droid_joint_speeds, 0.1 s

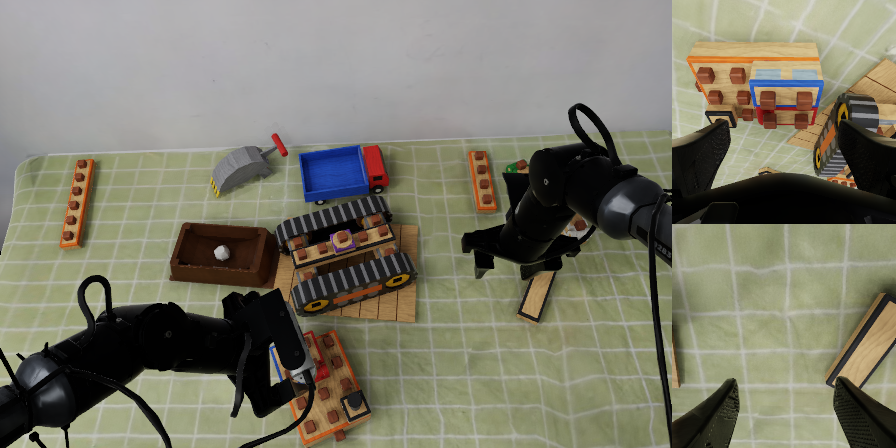R joints 13 104 -70 3 59 17, 333 -200 85, 1 8 -100, -2 -100 -8, 58. L joints -30 76 -35 -34 32 61, 206 95 104, 19 -45 -87, 92 39 0, 89. Camera 13 -3 711, 54 5 -84, 1 -100 -5

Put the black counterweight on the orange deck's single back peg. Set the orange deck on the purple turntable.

[-0.18, -0.03, 0.12, -0.12, -0.06, 0.52, 0.43, 0.00, 0.00, 0.00, 0.00, 0.00, 0.00, 0.11]
